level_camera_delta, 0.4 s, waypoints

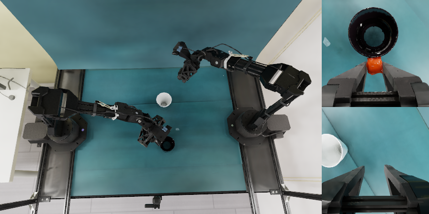R 103 852 485, -42 91 2, 48 21 85, 28. L -11 928 182, 37 89 -26, -59 1 -81, 21. Camera 1002, 0 94 35, 100 0 0

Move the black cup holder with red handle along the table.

R500500500500500500499 L489503479500499499479
